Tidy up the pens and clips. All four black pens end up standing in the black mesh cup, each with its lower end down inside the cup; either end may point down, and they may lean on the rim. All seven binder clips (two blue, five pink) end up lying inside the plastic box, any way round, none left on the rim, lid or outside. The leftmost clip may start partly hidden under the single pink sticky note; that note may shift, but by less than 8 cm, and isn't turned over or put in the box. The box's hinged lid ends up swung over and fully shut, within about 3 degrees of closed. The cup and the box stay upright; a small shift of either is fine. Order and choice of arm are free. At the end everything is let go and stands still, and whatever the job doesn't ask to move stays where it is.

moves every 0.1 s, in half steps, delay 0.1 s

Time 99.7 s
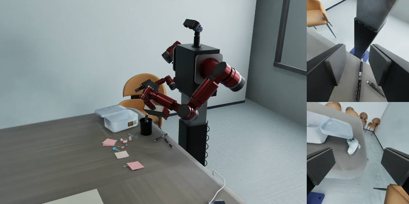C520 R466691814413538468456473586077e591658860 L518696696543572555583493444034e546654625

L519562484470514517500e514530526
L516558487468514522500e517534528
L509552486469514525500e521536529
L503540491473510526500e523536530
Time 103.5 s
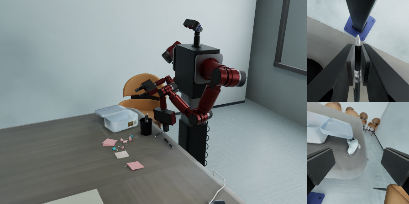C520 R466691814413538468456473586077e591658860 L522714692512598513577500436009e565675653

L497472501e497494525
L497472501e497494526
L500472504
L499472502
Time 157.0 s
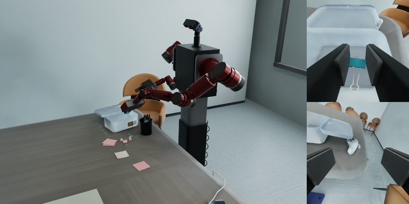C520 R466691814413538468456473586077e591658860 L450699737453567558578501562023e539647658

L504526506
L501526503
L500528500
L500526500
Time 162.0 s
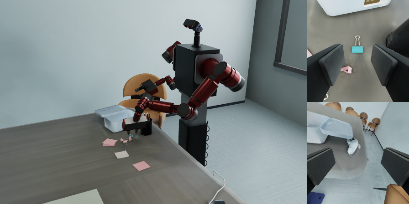C520 R466691814413538468456473586077e591658860 L464713682477580556592500538042e544651622

hold
L498510506
L496518511
L495522513
L495522513500502500500
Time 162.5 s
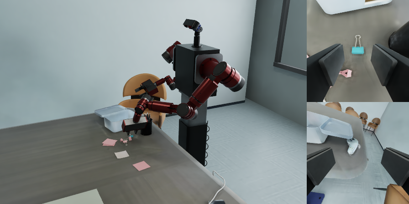C520 R466691814413538468456473586077e591658860 L463716684477580555592500538042e544651625

L494520515
L494518515
L497514514
L497510509
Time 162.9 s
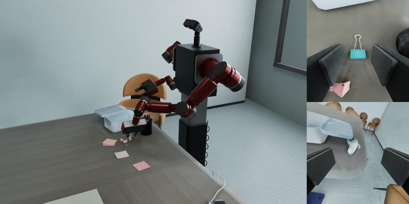C520 R466691814413538468456473586077e591658860 L462720686477580556593500538042e542651628

L498506506500500500460
L499500502500500500460
L500500500500500500475
L500500500500500500478
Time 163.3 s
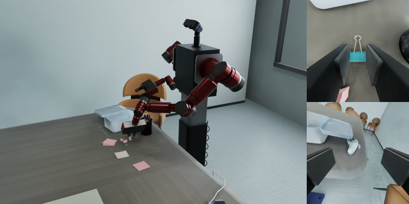C520 R466691814413538468456473586077e591658860 L462721687477580556593500538024e542651630

L500500500500500500478
L500500500500500500478
L500488500
L500478500
L500474500e504506495
L500474500e505506498
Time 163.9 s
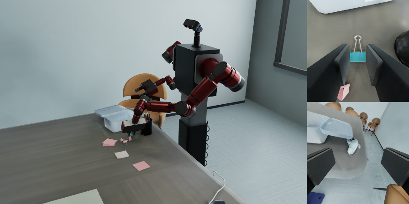C520 R466691814413538468456473586077e591658860 L462718687477580556593500538024e542651629

L499474502
L498476499
L498474499
L500474500
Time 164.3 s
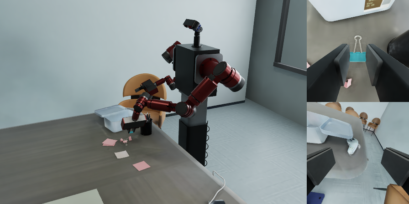C520 R466691814413538468456473586077e591658860 L462713687477580556593500538024e542651628

L501474498
L499474497
L498474499
L498474499
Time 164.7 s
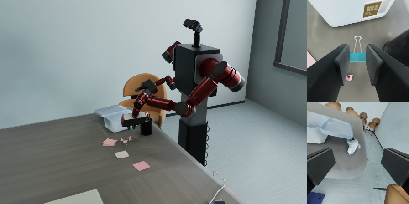C520 R466691814413538468456473586077e591658860 L462707687477580556593500538024e542650626

L498474499
L500472500
L500472500
L498474499
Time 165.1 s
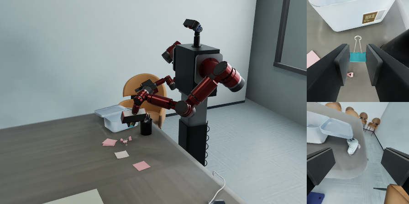C520 R466691814413538468456473586077e591658860 L462701687477580556593500538024e542648625

L498474499
L498474499
L498474499
L500472500
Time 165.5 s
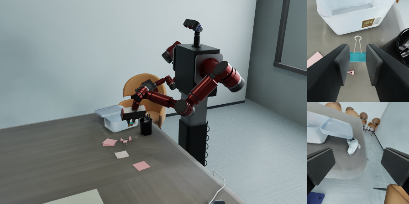C520 R466691814413538468456473586077e591658860 L462696687477580556593500538024e541646624

L500484500
L498496499
hold
hold
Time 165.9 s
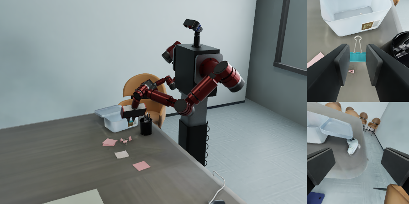C520 R466691814413538468456473586077e591658860 L462694687477580556593500538024e540645624

hold
L494502511502496501490e499502508
L479512545504488501490e495506530
L465520589506480502490e490508560
L459514628511476506490e488508583
